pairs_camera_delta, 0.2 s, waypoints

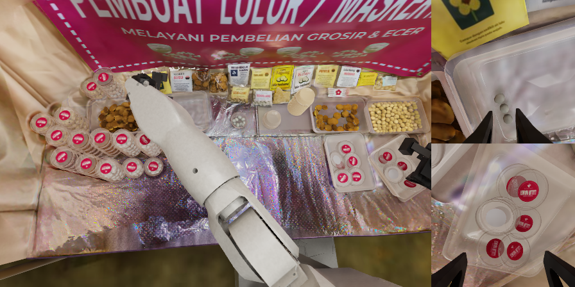R 606 76 705, 8 22 97, 58 -80 13, 74. L -185 -106 782, -2 11 99, 99 16 0, 22. Base. Camera 775, 3 -28 -96

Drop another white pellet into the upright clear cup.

R: position x=+0 y=+0 z=+0 grip=+1 | L: position x=-8 y=+11 z=+11 rotation rx=-0.7 ry=+0.0 rz=-0.3 grip=-1 | base forward=+0 left=+0 turn_left=+0.0
